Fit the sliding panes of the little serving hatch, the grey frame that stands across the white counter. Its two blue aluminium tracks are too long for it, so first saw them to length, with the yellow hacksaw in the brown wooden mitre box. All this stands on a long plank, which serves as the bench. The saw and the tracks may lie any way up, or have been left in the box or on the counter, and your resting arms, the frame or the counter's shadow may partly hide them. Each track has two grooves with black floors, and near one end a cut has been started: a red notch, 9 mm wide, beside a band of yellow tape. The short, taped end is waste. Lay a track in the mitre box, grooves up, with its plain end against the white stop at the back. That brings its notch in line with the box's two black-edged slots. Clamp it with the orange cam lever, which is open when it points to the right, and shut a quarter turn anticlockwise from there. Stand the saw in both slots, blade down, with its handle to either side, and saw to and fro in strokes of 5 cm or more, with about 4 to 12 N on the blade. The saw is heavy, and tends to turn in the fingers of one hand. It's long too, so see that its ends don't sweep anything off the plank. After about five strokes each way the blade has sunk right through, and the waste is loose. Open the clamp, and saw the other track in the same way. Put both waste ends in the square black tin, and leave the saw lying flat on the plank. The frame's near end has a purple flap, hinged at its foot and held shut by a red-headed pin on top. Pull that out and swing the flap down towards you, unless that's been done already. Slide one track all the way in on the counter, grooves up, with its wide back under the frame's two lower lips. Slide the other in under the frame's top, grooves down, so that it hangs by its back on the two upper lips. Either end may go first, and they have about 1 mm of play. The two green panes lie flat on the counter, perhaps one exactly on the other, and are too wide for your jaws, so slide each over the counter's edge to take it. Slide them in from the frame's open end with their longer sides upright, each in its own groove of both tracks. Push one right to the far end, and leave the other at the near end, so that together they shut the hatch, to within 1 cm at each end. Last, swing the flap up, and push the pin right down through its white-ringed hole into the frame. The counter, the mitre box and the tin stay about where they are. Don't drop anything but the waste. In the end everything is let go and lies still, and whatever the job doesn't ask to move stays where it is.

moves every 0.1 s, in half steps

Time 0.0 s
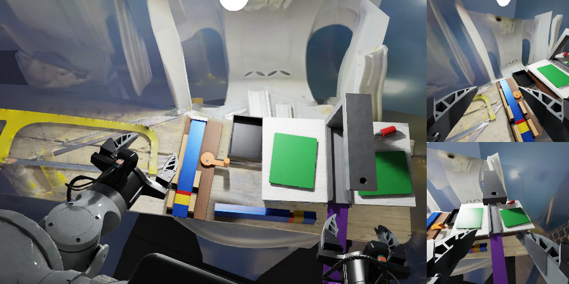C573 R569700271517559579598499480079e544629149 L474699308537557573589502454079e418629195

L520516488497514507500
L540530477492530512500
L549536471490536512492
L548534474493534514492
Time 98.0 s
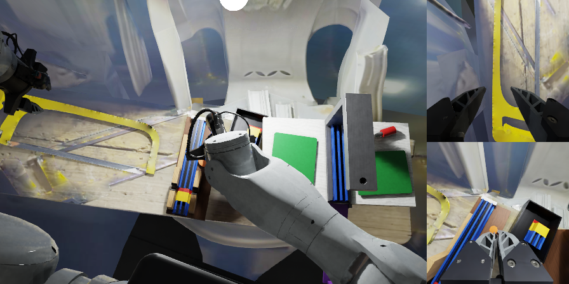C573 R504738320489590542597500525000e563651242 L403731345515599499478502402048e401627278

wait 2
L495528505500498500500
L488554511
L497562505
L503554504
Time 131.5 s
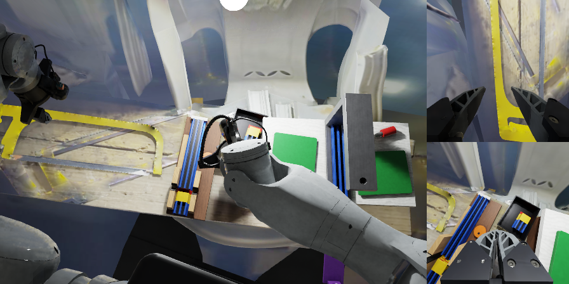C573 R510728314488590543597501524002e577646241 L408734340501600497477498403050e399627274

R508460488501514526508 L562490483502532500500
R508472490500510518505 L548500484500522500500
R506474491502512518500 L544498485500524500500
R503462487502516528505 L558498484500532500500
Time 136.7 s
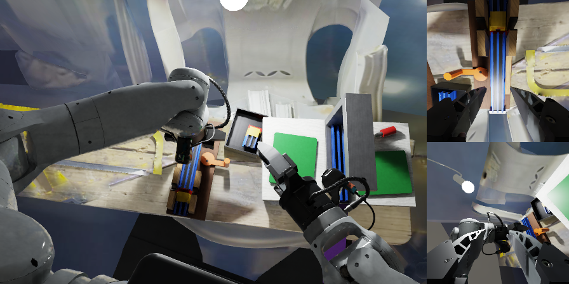C573 R523686301448530580524595480046e599634191 L490737319500600500402500518046e424640287

L499530496
L497520496
L500510498500500500460
L500504498500500500460
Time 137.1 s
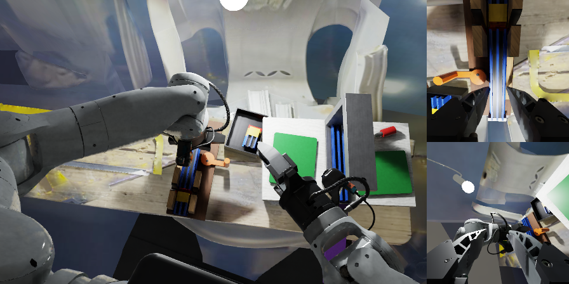C573 R523686301448530580524595480046e599634191 L490740319500600500402500518029e425641286

L500502500500502500469
L498502500500502502475
L498502500500500502475
L498502500500500502475
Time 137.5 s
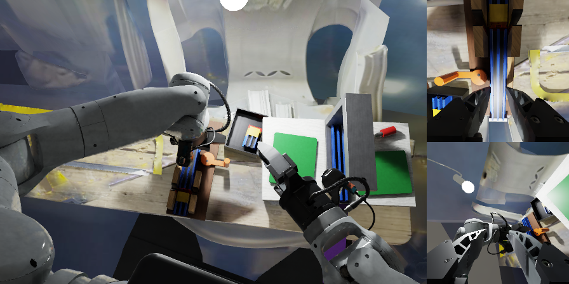C573 R523686301448530580524595480046e599634191 L490740319500600500402500518026e425641286

L498472498
L498442498
L501436506
L505446513501494485490
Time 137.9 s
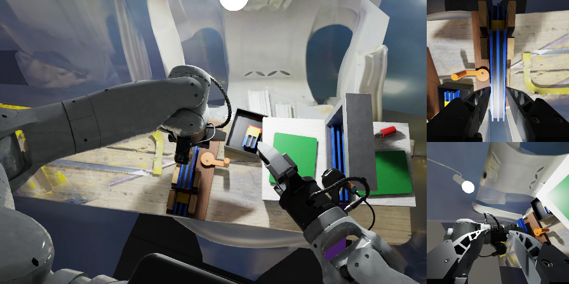C573 R523686301448530580524595480046e599634191 L490731318502600499402502518026e421638286

L509452514500490471490
L505462515499488465490
L509472513499486464490
L503478514499486465490
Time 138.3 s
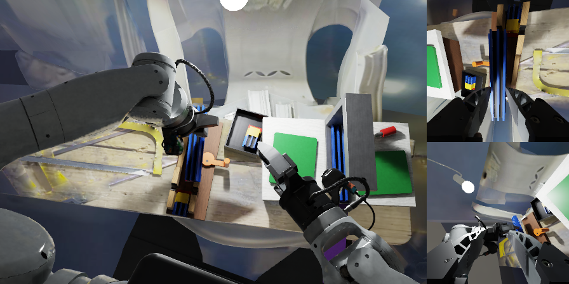C573 R523686301448530580524595480046e599634191 L492723321527596500404527509026e410633283

L504478511499486465490
L504478511499486465490
L504478511499486465490
L503478514499486465490
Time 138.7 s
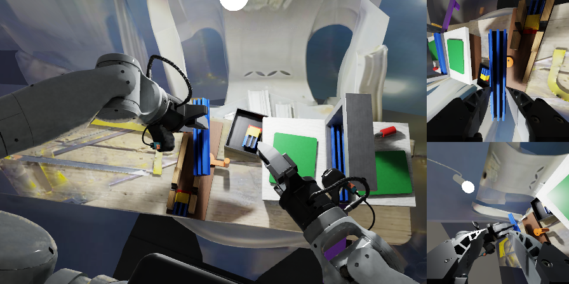C573 R523686301448530580524595480046e599634191 L495718323552585503415552499026e403628279

L501480514499486465490
L501480514499486465490
L501482514499486465490
L501482514499486465490
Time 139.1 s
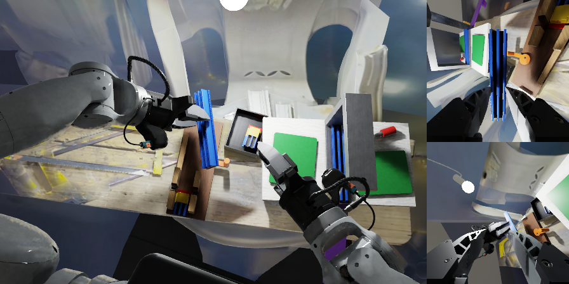C573 R523686301448530580524595480046e599634191 L497713326573568509433574491026e399626275

L500482512499486467490
L501482514499488467490
L503482514497488466490
L505482513497486464490
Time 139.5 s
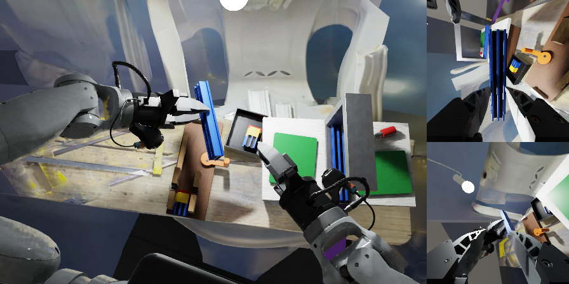C573 R523686301448530580524595480046e599634191 L498708329587547516455588485026e399628272

L504482511499486464490
L504482511499486465490
L504482511497486466490
L504480511497486466490
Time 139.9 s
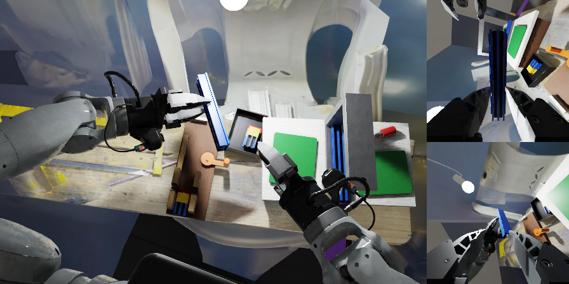C573 R523686301448530580524595480046e599634191 L499702331594522524483597481026e402634270

L505482513499486465490
L507480513499488464490
L507482513497488464490
R485500505 L502488512499490474490
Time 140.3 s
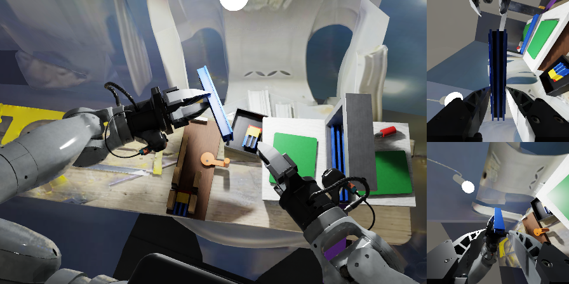C573 R523686301449530580524595480046e599635191 L501698333595498533510597479026e408641268

R473500510 L502492508499492486490
R469498508 L502494508500494490490
R475498509 L503492505500496490490
R479500506 L503496504498498492490
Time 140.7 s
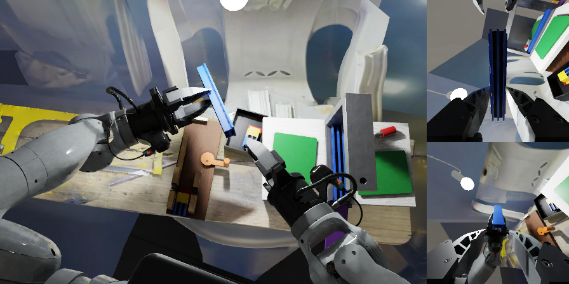C573 R518686303449530580524595479046e596638192 L501697334593490536518596479026e411644267

R483498506 L501496504501498494490
R487500505 L500496502
R487500505 L502496502499498496490
R487500505 L502496502499498494490
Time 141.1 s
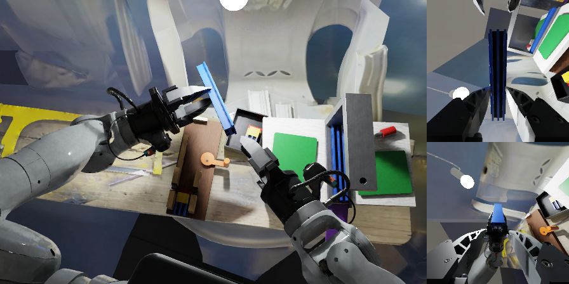C573 R515686304449530580524595479046e595640193 L501696335592487537521596480026e412645267

R487500505 L502496502499498494490
R491500504
R496500501
hold
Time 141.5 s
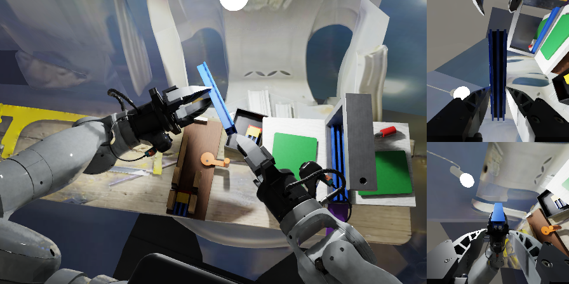C573 R514686305448530580524595480046e594641194 L501696335592486538523595479026e413645267

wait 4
R489506515498500502500
R481512528
R478510531
R482510524
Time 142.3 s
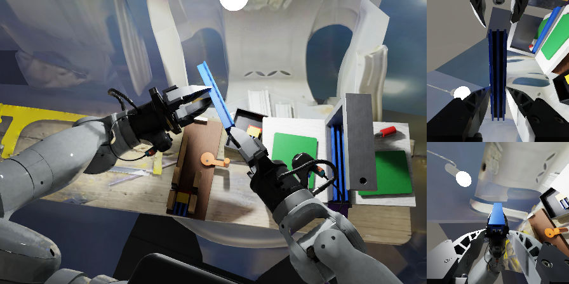C573 R511688309448530580523595479046e591645197 L501696335591486538523595479026e413645267

R485508517
R489506515
R490504512
R492502512
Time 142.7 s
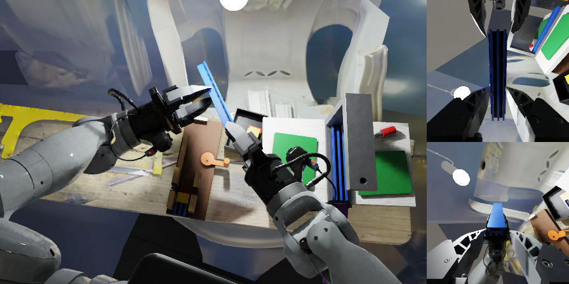C573 R509689312448530580523595479046e589647200 L501696335591486538523595479026e413645267

R492504510
R492504510
R491504508
R493502507
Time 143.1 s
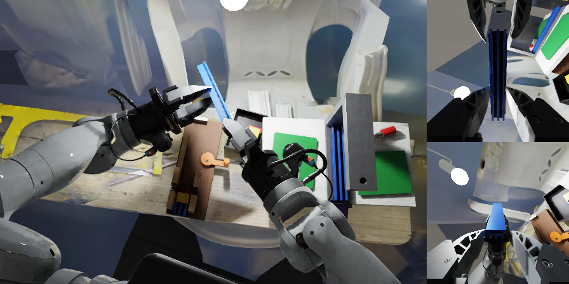C573 R508690314448530580523595479046e587648201 L501696335591486538523595479026e413645267

R496500503498500500460
R498500500498500500460
R498498500500500502469
R498500500500500502476
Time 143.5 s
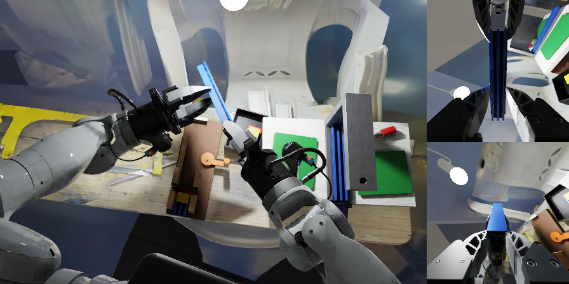C573 R508690314448531580523595479026e587648202 L501696335592486538523595479026e413645267

R498500500500500500475
R498500500500500500475
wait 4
L500500500502500500527
L500500500502500500527
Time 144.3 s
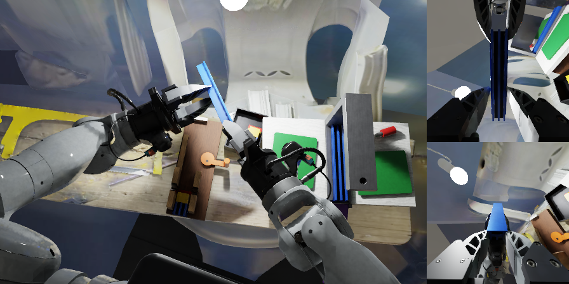C573 R507690314448531580523595479026e587648202 L501695335591485538524595480039e413645267

L502502500500500500522
L500504500498500502505
L498506500
L498504498
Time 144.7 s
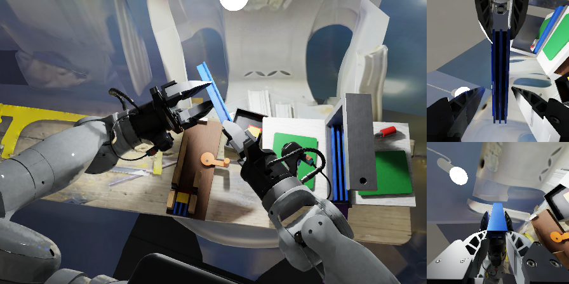C573 R507690314448531580523595479026e587648202 L502695335591485538524595480052e413645266

L496506499
L469510488
L442514477
L428522470
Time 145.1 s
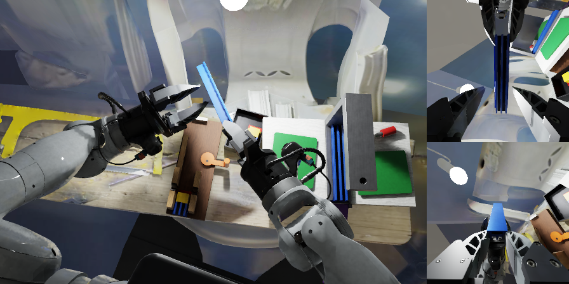C573 R507690314448531580523595479026e587648201 L495695333591484538525595480052e410644265

R516508476501502487490 L457518480
R531518451503504475490 L486514491
R523520452502502479490 L499506496
R521520451502502479490 L500504498
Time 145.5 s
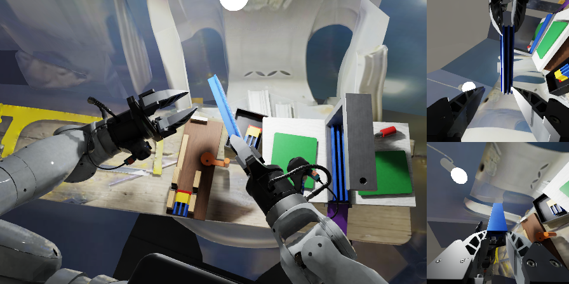C573 R512693307455535582536591480026e590645197 L491697331591485538524595480052e409643265

R531520445505504473490 L500504498
R522520450502502479490 L499506496
R522520450502500479490 L502516489487500509494
R531522445505502473490 L507524482475500515494
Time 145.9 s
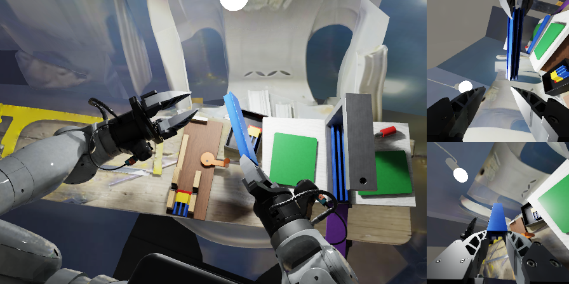C573 R518696298464539585551584483026e594641191 L492699331591491540521594474048e407642264

R523522452502502479490e506482468 L504516481480500512500
R521520451502500479490e504482469 L509516482482502514492
R534520446505502473490 L512524481475500517492
R527518454502502479490 L509514484480500512495
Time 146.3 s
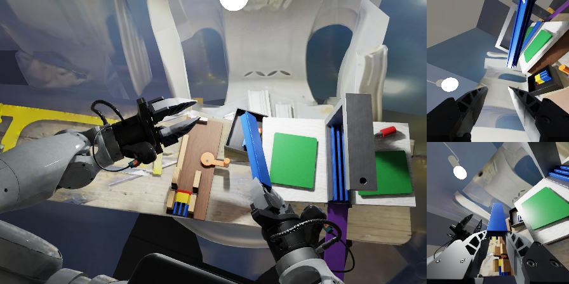C573 R524701288472543586565574484026e595637185 L494702327591506540512590459039e401637262

R522518450502500481490 L517518482480502514492
R534518446507500474490 L524528487475502519492
R525520452504500479490 L520516488480502512500
R526520450504500479490 L526516488480502512492
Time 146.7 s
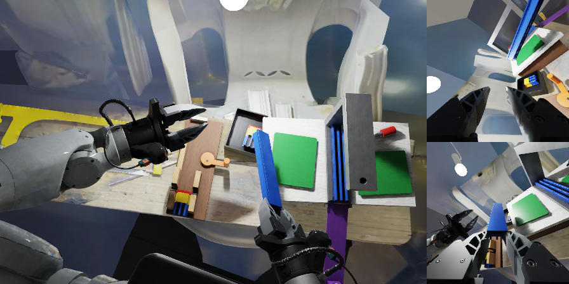C573 R529703280479542588576564488026e597633182 L498706325590522538503583445030e399634263

R538516445507502472490 L534526487475502517492
R531520451501500477490 L531516490482502512495
R529514451502500479490 L533516493482502514491
R542510446507500472490 L545526491475502519492
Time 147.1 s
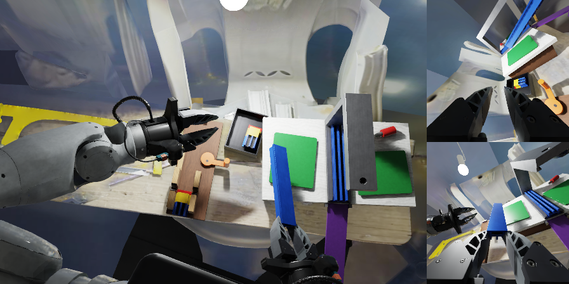C573 R536705270487540591586550490026e598629178 L505711324587538532493573432019e401635265

R531514453504500479490 L541512492482502512500
R533510454504500481490e497482476 L546512497482502512493
R544502448509500474490 L555524497475502517493
R542506455506500478490 L551510498482504512500
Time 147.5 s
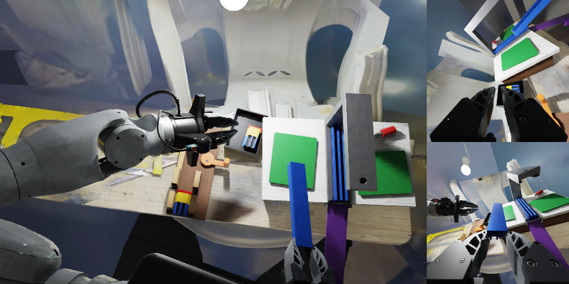C573 R544706261494537593593536492026e598625174 L515714323582551524486560421010e406639268

R538502457504500481490 L549508502482504512500
R548494457509500476490 L560516502477502517500
R544498458506500478490 L560508504482502514500
R545494460506500478490 L558506504482502514491
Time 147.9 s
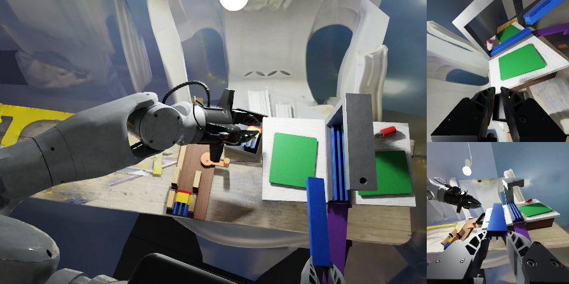C573 R552704253499532595597522494026e599621172 L527717323577563515479546414005e415644273

R549484461510500478490 L562510506479502517491
R551486461508500478490 L569502506482504514500
R530494476503498487490e499480484 L538502506491502508500
R525492483502498491490e499482486 L528504507491502508500
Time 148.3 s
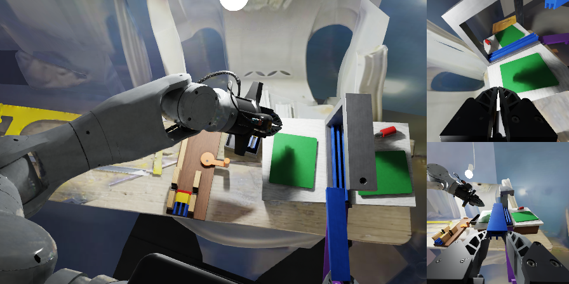C573 R559702248502527596599510495026e600617170 L538717324572570506474535410000e427647279

R531486481504500491490 L527508503488502511500
R529488480504500489490 L536498505491502508500
R523490485504500491490 L526504505493502507500
R518492488503500493490 L519506502495502505500
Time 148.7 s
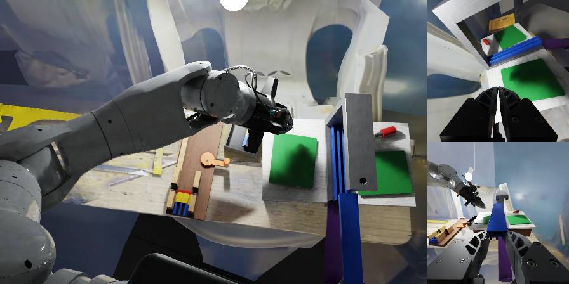C573 R564699245504524597600504495026e600615169 L544717324568573501472528408000e434648283

R516494490503500493490 L513504503495500505500
R513494493 L510504500495500505500
R513496493501500496490 L510504500
R511494494503498495490 L508506500497500505500
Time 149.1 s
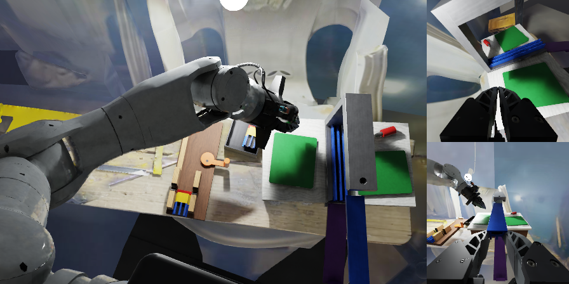C573 R566698243504523597600502495026e601614169 L547717325567574499471525408000e438648284

R511494494 L506506499495500505500
R513496495501500496490 L508502500
R509496496 L504504499
R504498497 L500506498
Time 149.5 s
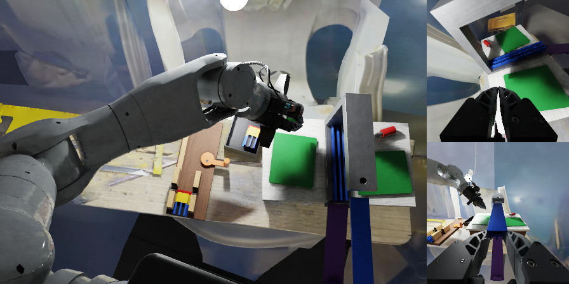C573 R568697242505522598600500495026e601613169 L549717325566575498471523407000e441648285

R502500500 L496506499
L496506499
L496506499
L496506499
L498504498
L497504496
L497504496
L495506497
L496506499
L496506499
L495506497
L497504496
L497504496
L513530493497504505500
L529554490495504507500
L523546491497502505500
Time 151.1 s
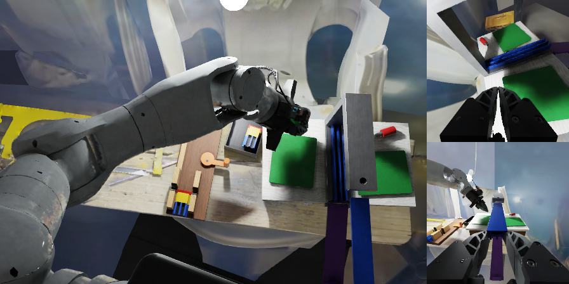C573 R568697242504522598600500496026e601613169 L553722324565576496469521407000e447648286

R503500505 L514536497
R504500511504500501490 L515534501
R503498516 L514522479
R502500518 L504510462
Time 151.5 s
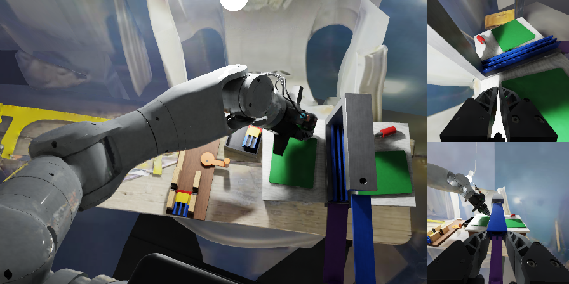C573 R569697244504520598600500496026e601613169 L557726322565576496469521407000e451649285

R501500514 L502508453
R498496509 L502508451
R497492505 L500506451
R497488505 L496506450
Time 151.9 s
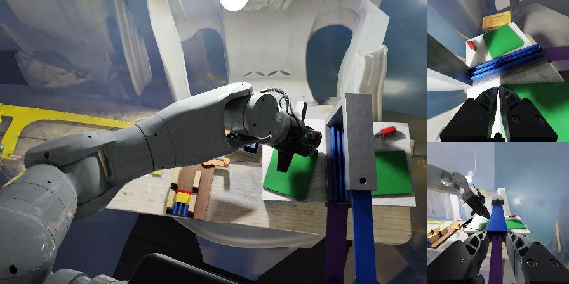C573 R569697246504520598600499496026e601613169 L558726313565576496470521407000e449651281

R499492504 L492508451
R499494506 L491508449
R499496504 L491510467
R498498509 L490510471
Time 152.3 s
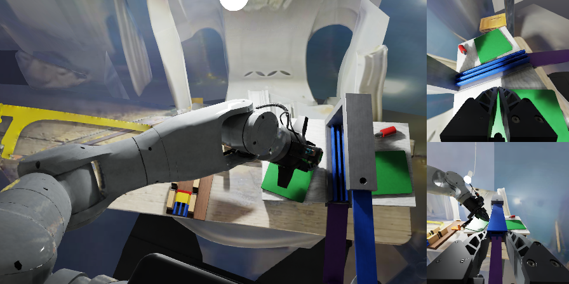C573 R569696246504520598600500496026e602613170 L558726306565576496469521407000e446653278

R498500511 L488508472
R498500511 L489508468
R497500507 L492508481
R499500504 L493506485
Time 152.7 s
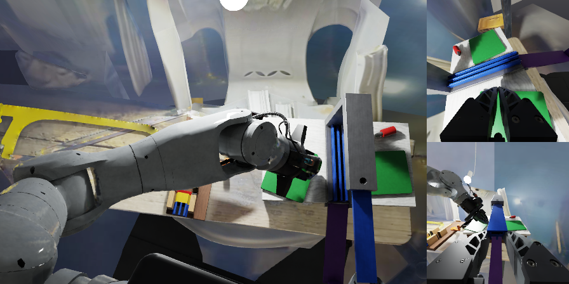C573 R569696248504520598600499496026e602613170 L557726301565576496469521407000e444654276

R499500504 L491506486
R499500506 L492506483
R499500506 L493508485
R499500504 L493506485
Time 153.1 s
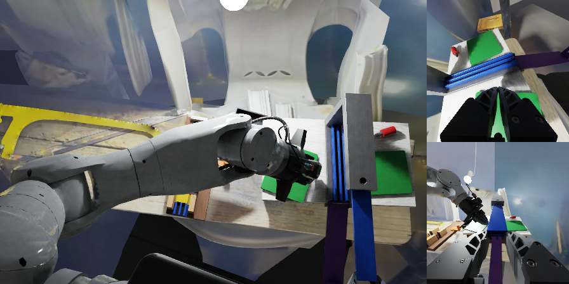C573 R569696248504520598600499496026e602613170 L557726299565576496469521407000e443654275

R499500504 L491506486
R499500504 L491506486
L492508491
L495508495
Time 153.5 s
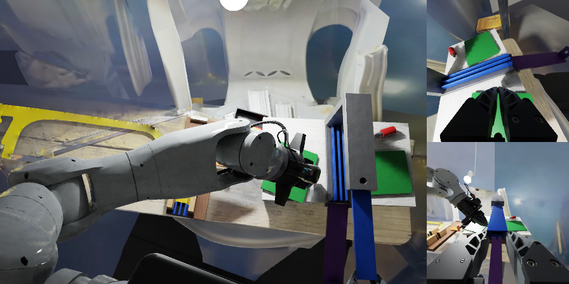C573 R569696249504520598600499496026e602613170 L557726297565576496469521407000e442655274

L496506499
L494506499
L493506497
L495506497
L495506497
L494508499
L494508499
L495506497
L495506497
L495506497
L495506497
R499498515 L496506499
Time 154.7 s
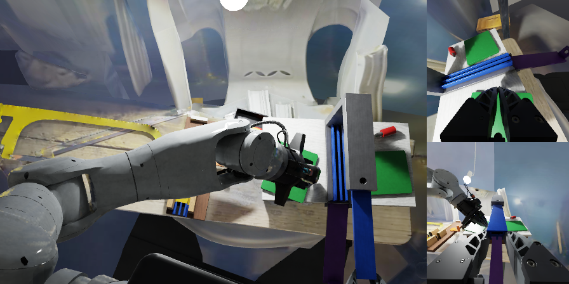C573 R569696249504520598600500496026e602614170 L556726297565576496469521407000e442655274

R500496529504498499490 L496506499
R501496545 L496504499
R503498555 L496504499
R502496559 L496504499
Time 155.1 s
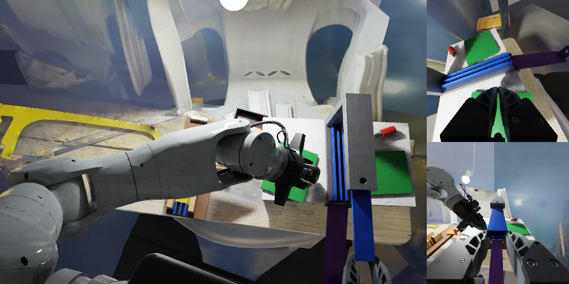C573 R569697258504519598600500496026e602616172 L556727297565576496469521407000e442655274

R502496559 L498504498
R502496561 L498504498
R502496561 L498504498
R502496561 L498504498
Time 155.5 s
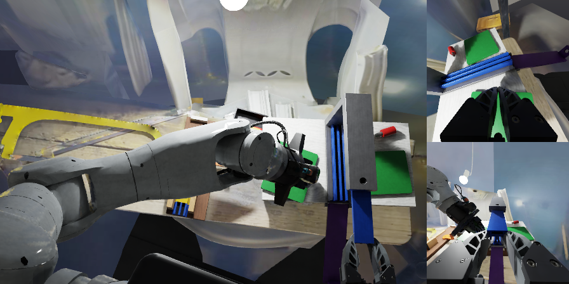C573 R569697266504520598600501496026e602618173 L556727297564576496469521407000e442655274

R500500500500500500490 L500500500
R500500500500500500490 L500500500
R496502470
R496504472
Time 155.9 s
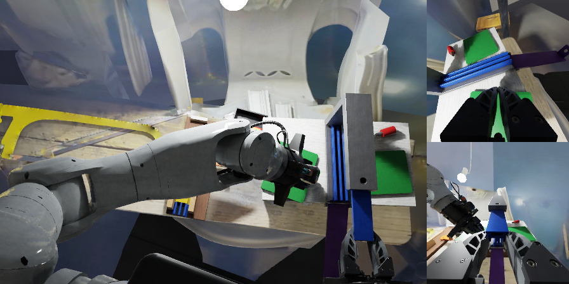C573 R569698267504520598600501496026e602619174 L556727297564577495469520407000e442655274

R498502490
R497502495
R497502495
R497502495
R497500495500498500507
R497496495
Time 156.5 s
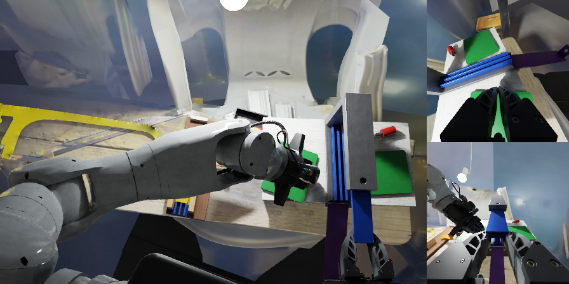C573 R569698266504520598600501496026e602619174 L556727297564577495469521407000e442655274

R497498496500498500517
R498498498500500500517
R498500498500500500510
hold
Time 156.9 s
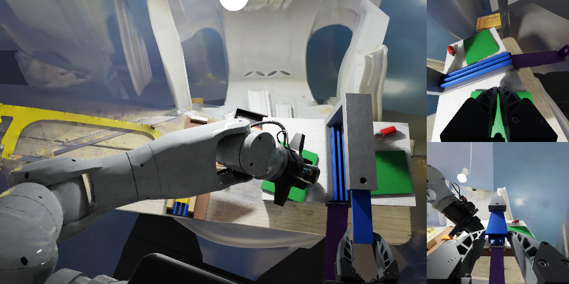C573 R569697266504520598600501496041e602618174 L556727297564577495469521407000e442654274

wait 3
R498498470 L498484511
R498498439 L498468521502498498500
R500504449 L500472520
R499506478496498499487 L502486538
